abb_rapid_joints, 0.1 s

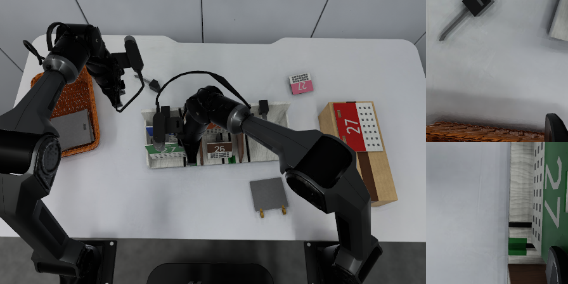R joints 47 123 -95 10 55 -54, 288 76 123, -1 29 -96, 100 9 1, 5. L joints -8 110 -92 -4 64 65, 416 243 193, 16 -4 -99, -93 -35 -13, 18. Camera -5 3 877, 37 -1 -93, 0 -100 1
T_ROB_R: MoveAbsJ [47.1,123.4,-94.8,10.1,54.6,-53.5], vmax, fine, tool0;
T_ROB_R: g_MoveTo 4.6;
T_ROB_L: MoveAbsJ [-8.3,110.4,-91.6,-3.8,64.0,65.3], vmax, fine, tool0;
T_ROB_L: g_MoveTo 18.0;

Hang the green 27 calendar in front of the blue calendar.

T_ROB_R: MoveAbsJ [46.6,124.3,-96.4,10.2,55.6,-53.8], vmax, fine, tool0;
T_ROB_R: g_MoveTo 0.0;
T_ROB_L: g_MoveTo 18.9;
